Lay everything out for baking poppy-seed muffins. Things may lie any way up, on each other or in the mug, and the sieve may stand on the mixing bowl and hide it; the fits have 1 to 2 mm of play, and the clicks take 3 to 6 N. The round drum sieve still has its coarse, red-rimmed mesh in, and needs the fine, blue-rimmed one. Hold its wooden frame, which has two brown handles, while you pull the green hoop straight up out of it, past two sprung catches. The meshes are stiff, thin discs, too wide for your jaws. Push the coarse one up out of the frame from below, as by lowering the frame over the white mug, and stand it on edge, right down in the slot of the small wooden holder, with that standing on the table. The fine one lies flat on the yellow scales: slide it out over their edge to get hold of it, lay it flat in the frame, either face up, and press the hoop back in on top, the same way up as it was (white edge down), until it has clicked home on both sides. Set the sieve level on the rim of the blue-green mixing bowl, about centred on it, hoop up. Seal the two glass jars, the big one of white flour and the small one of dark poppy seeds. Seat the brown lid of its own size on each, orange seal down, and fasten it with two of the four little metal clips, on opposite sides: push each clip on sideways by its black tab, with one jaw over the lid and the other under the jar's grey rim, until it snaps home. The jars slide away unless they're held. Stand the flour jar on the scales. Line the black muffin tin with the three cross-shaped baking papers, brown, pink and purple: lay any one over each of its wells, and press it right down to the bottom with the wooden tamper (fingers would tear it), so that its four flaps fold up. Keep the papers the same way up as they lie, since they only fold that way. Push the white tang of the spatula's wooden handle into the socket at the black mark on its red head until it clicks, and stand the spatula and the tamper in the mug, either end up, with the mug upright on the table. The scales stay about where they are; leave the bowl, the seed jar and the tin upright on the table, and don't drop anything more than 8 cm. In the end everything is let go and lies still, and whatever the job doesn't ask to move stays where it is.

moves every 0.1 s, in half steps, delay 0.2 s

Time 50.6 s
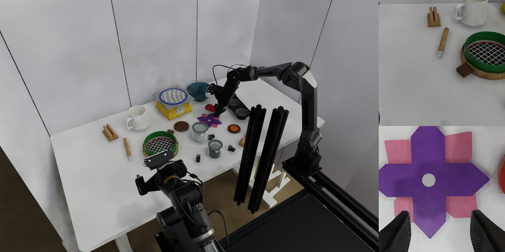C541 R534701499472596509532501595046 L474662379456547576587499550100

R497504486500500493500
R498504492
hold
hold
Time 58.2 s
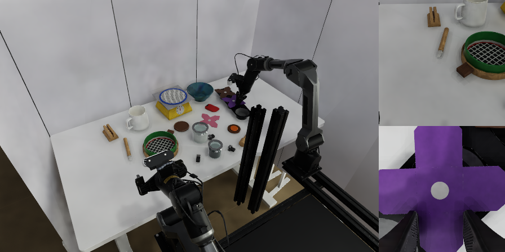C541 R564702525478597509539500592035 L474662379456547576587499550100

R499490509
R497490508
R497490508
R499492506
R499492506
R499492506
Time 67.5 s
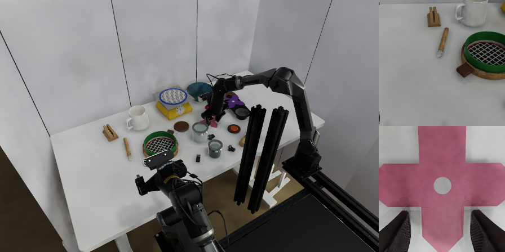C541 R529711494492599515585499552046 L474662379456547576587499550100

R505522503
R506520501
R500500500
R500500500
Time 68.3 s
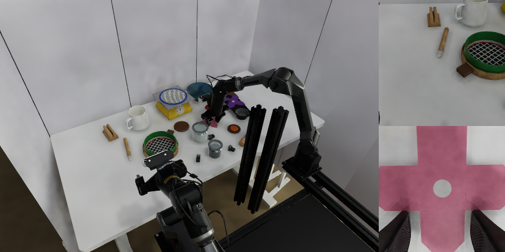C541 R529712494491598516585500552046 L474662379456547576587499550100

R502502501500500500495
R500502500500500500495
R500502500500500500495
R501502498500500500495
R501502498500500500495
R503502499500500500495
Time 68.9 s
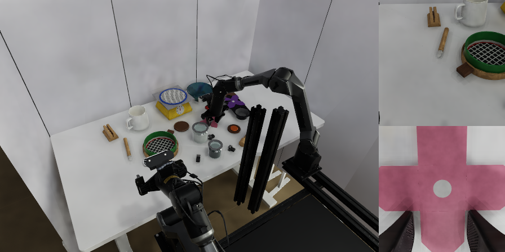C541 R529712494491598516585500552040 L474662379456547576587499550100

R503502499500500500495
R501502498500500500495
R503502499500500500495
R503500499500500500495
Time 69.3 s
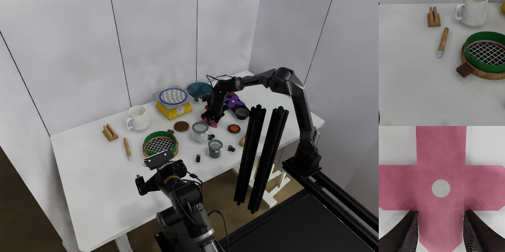C541 R529712494491598516585500552035 L474662379456547576587499550100

R501484498500500500508
R501468498
R501454498
R498442499
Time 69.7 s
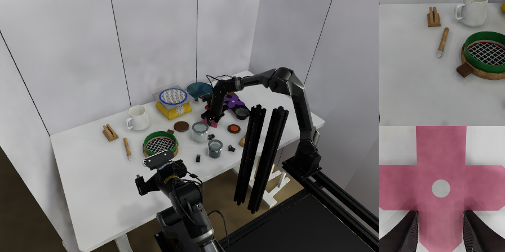C541 R530712494492598515585499552035 L474662379456547576587499550100

R519434507502508504500
R544434513501514506500
R559440515501520506500
R574452518501524503500
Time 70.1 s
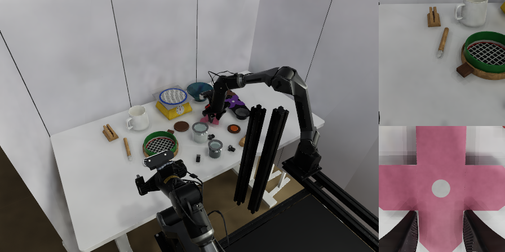C541 R532706494492598516586499551035 L474662379456547576587499550100

R579460517499526502500
R576464514499526502500
R578474518501526503500
R578484518501526503500
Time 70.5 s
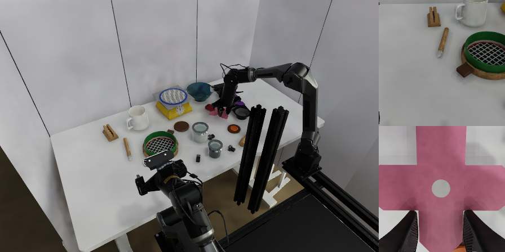C541 R543699497494598517592499539035 L474662379456547576587499550100

R574490518501524503500
R547490515502518504500
R534494514504514505500
R529498514504512505500
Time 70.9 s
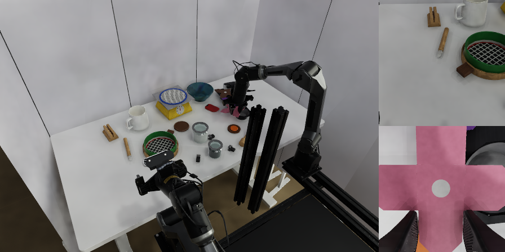C541 R558698498498599515597498524035 L474662379456547576587499550100

R528500515504510505500
R525498516505510503500
R519494514507508504500
R516492512507506504500
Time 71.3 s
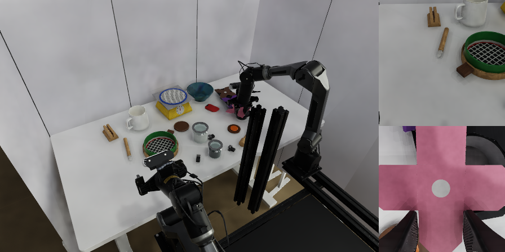C541 R563700499499599515598498519035 L474662379456547576587499550100

R513492513504506505500
R513494513504506505500
R513494513505506503500
R510494511505504503500
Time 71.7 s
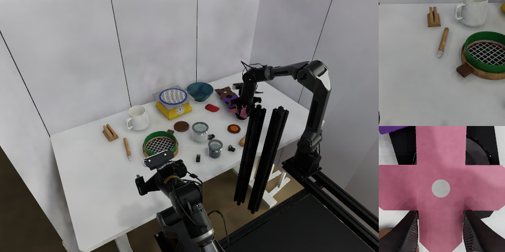C541 R566701500500599516599498515035 L474662379456547576587499550100

R504490509504502505500
R501488510505500503500
R496486510505500503500
R496488507504500505500
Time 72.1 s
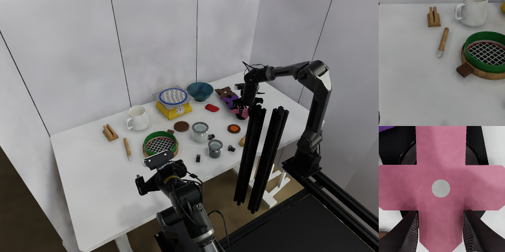C541 R568702500500599515599498513035 L474662379456547576587499550100

R497488508505500503500
R497488508505500503500
R496490507
R497492505
R500494504
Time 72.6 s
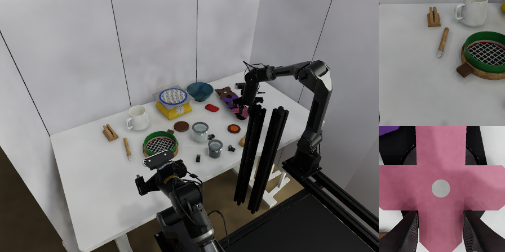C541 R568701501499599516599499513035 L474662379456547576587499550100

R498496503
R498496503
hold
hold
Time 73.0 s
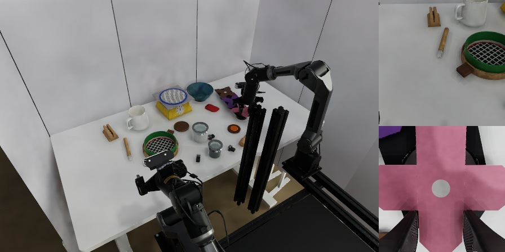C541 R568701501499598517599499513035 L474662379456547576587499550100

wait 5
R502510501500498500500
R503518502
R503520502
R504524498
R506526494
R506530494
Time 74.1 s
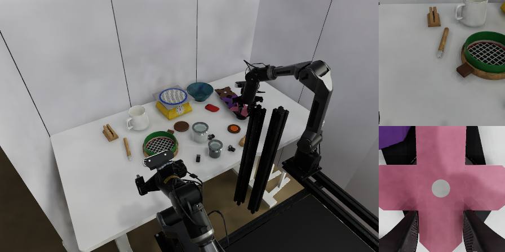C541 R567701503497598519599501512035 L474662379456547576587499550100

R507526493
R507522493
R507520493
R507518493
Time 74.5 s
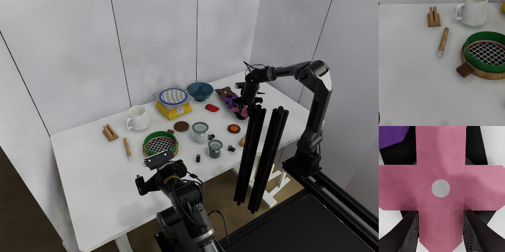C541 R567702503496598520599501513035 L474662379456547576587499550100

R507518493
R504514493
R502508497498498499514
R501504498500498500512
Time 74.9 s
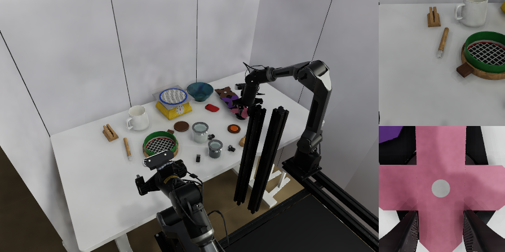C541 R568703502497598519599500513035 L474662379456547576587499550100

R500502500500498500505
hold
hold
hold
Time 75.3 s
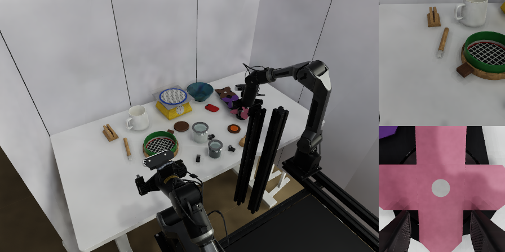C541 R568704502498598518599500513046 L474662379456547576587499550100

R498482496
R498462492
R499448490
R499436490
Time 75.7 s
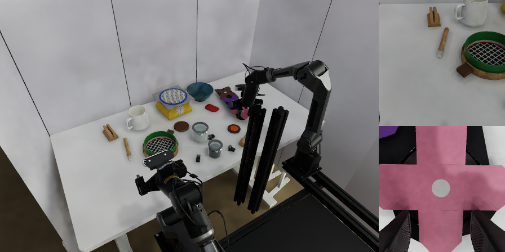C541 R568704502498598518599500514046 L474662379456547576587499550100

R481456467507496504515
R462478443511490505515
R464492449511492505508
R465500450513492506516
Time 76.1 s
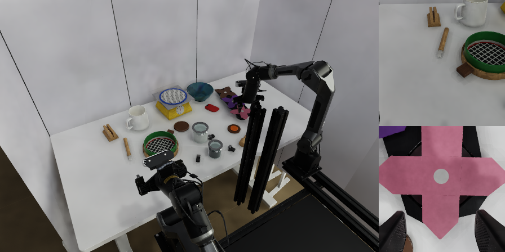C541 R567698499498598519599499516057 L474662379456547576587499550100

R466500453515494507516
R464498452515494507507
R474494470510496506500
R479494477507496507500
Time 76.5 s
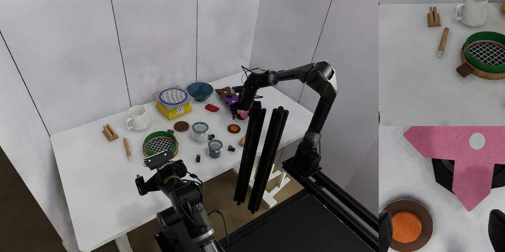C541 R561700489496597526598498522076 L474662379456547576587499550100

R482494477507496507500
R481494474507498504500
R482494477507498504500
R486492482507498504500
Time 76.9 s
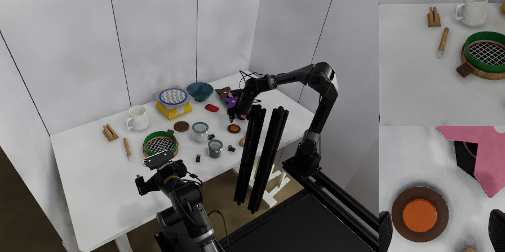C541 R559700486494596528597499525076 L474662379456547576587499550100

R487494483507498504500
R488494485504498505500
R486492484504498505500
R488492485504500505500
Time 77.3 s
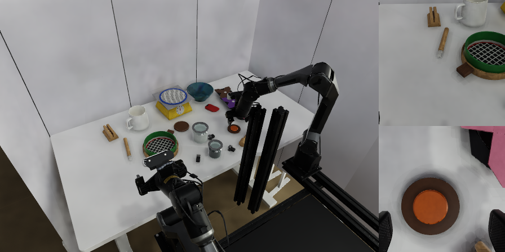C541 R557701483493595531596498526076 L474662379456547576587499550100

R492492490
R496492495
R497492498
R497492498
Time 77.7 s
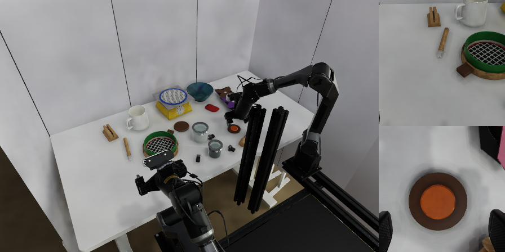C541 R555701481493594532596498527076 L474662379456547576587499550100

R497492498
R497492498
R498494499
hold
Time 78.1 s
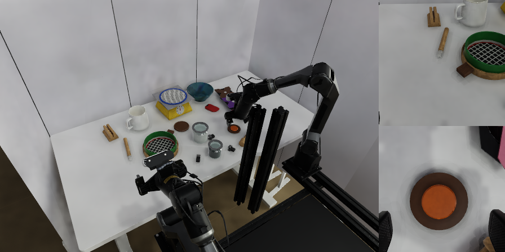C541 R555700481492594533596499527076 L474662379456547576587499550100

hold
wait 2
R499530506
R498558515
R497572517
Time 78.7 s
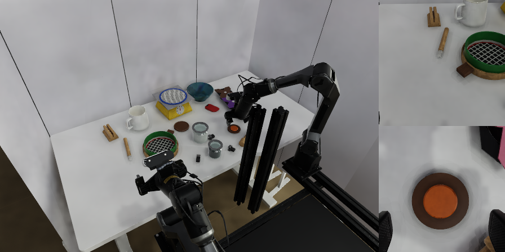C541 R555700481491594533596500527076 L474662379456547576587499550100

R498566515
R499550513
R501532510
R503520507
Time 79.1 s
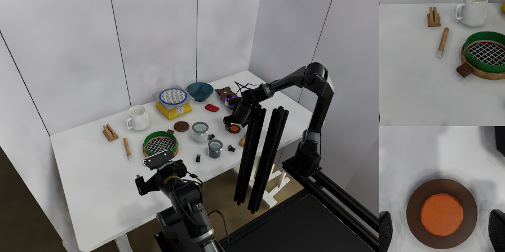C541 R554710483490594534596501527076 L474662379456547576587499550100

R505514503
R505512503
R505512503
R503508502
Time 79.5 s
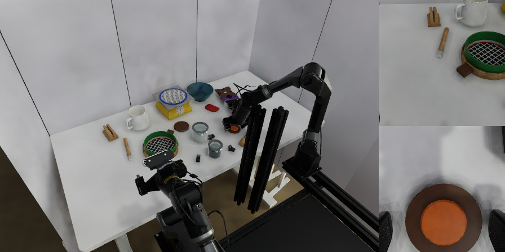C541 R554711483490594534596501527076 L474662379456547576587499550100

R502504501
hold
R500502500499500497495
R500502500499500497495
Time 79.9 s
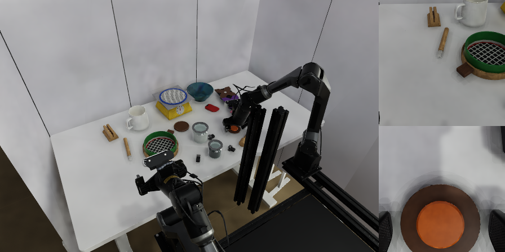C541 R554712483491594533596500527076 L474662379456547576587499550100

R500502500498500499490
R500500500500500500490
R499470497500500500490
R498440496500500500490
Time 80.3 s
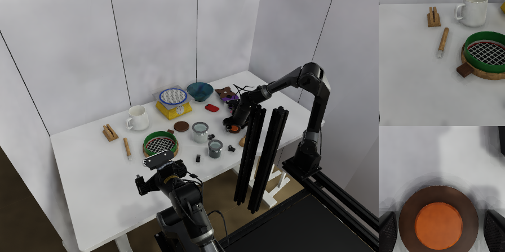C541 R555712484491594533596499527066 L474662379456547576587499550100

R497442498499498502490
R490448489490510505495
R484458481478520510495
R482460477472524511495 L479480511500498512500
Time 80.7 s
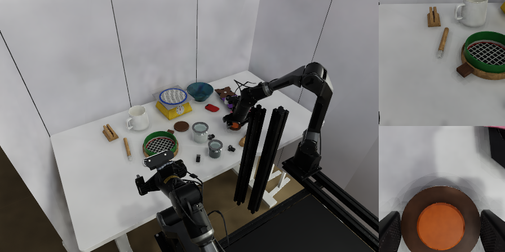C541 R554707484492594532597499526061 L474662379456547576587499550100

R486464477472524511505 L457462523501496524500
R488468478476520508500 L446450530500496531500
R486468477476520508500 L443442538499498535500
R484466476473522509500 L444438541500500538500
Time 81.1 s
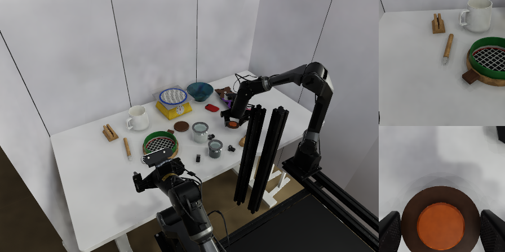C541 R551702480491598520599507513061 L471660380452544576586505551100

R485470479476520508500 L453442537499502535500
R484470476473520509500 L459440543500504538495
R484470473470522510500 L461436551499506539495
R488476478476518508500 L471448543499508532500
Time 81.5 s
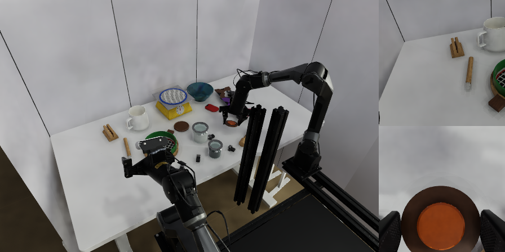C541 R548698477488599507599513497061 L462651387443533575582523552098

R484474476474520507500 L475446548499510535500
R481470474470524510500 L477444556499512539500
R485474479477518507500 L483456546500510531500
R484472476473522509500 L490456553500514531495
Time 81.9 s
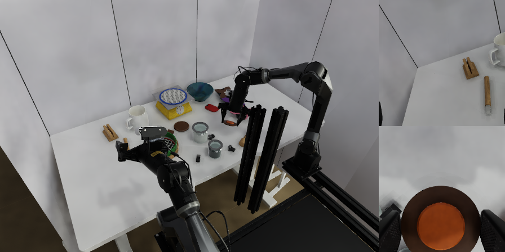C541 R546695475484599496598515486061 L458644393441524577579539548095

R482468472470524510500 L495454565498518534495
R479464470465530511500 L501452578497522538495
R476460466462530512500 L507454582495526542500
R476460466461532513500 L517462582495530542500
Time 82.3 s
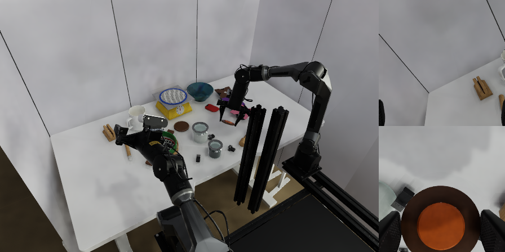C541 R543692472478596484594516471061 L456638402444515581574554541091

R476458466461530513500 L524468583496532540500
R476458466461530513500 L534478582496534537500
R476456466461530513500 L539484581496536537500
R475456465461530513500 L546492578495536535495
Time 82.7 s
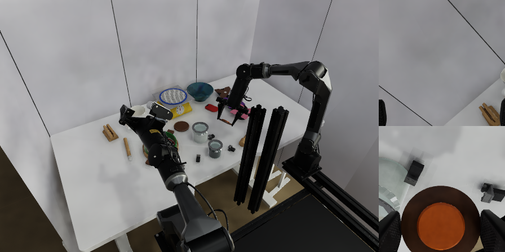C541 R540687467469590470586514451061 L458633415455506589565571528089

R476456464461530513500 L553496578494540532495
R478456463462530512500 L559504572494542529495
R481456462461532513500 L564510571493542526500
R480452464461532513500 L568520564493544522500
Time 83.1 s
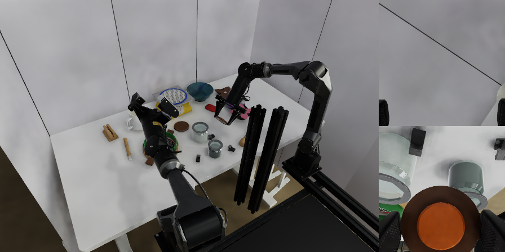C541 R535682464457581459575507435061 L465632427473503596553584513084

R479450466463532514500 L570524558493544522500
R477450469463532514500 L574530551494546520500
R476450471464532515500 L577532546493546519500
R474450470463532517500 L580538538494548517500
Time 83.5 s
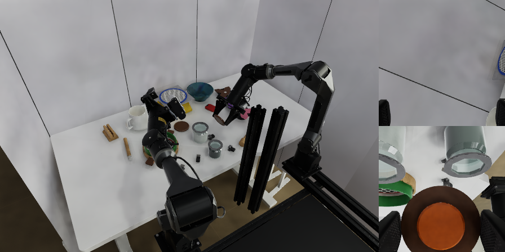C541 R532678459446569452562495422061 L476636437497505600543590497082

R475450468463532517500 L580542531493548515500
R475450468462532516500 L581544522493548512500
R474448470463532514500 L579546517492548509500
R475448468463532514500 L578546507491550506500
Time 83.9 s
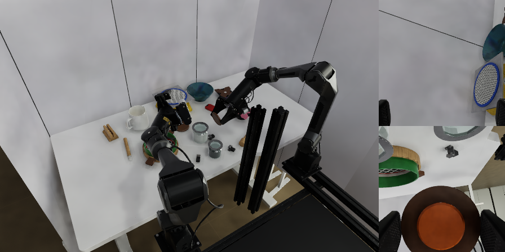C541 R529673455433555451548482414061 L488644443522511597531593482082

R477448469464532515500 L577548501492550505500
R483458478475522513500 L555532499493534503500
R487460480476520511500 L548528495494530501500
R487462480476518511500 L543526492496530500500
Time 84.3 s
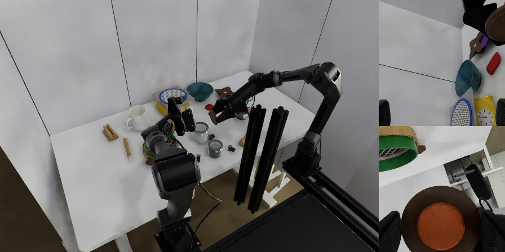C541 R525668451421541455532466412061 L501652444549518586520593469082

R488462478476518511500 L543528492494530499500
R492466483482512510500 L531520496496522500500
R496472488490508508500 L525516494496518500500
R501476491496504507500 L523514493497516498500
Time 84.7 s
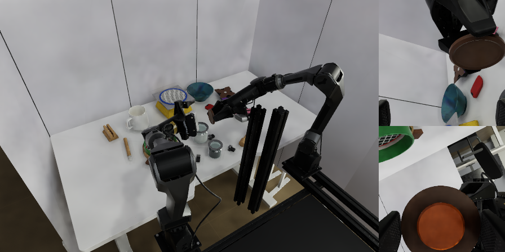C541 R523665449416535459526459413061 L506656442560520578516592465082

R503480492497502505500 L523514493497516498500
R503480492497500505500 L520512494497514498500
R501480491497500505500 L519512496497514498500
R501484491 L517512496497512498500
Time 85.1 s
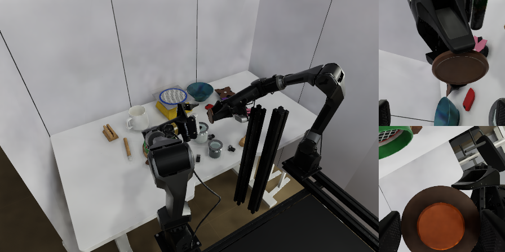C541 R522664449414533460524457413061 L509658441566521572513592462082

R501488494 L517512496497512498500
R502494497 L515510498497510498500
R502498497 L512506500498508499500
L506504501
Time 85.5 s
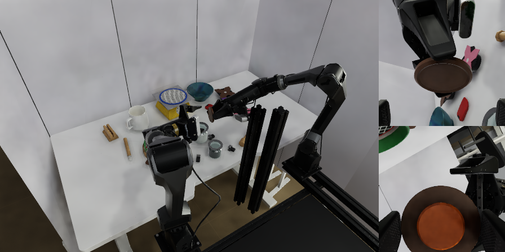C541 R522662448414531460524457413061 L512660440570522568511591460082

L503502502
L502502504
L502502504
L501502506
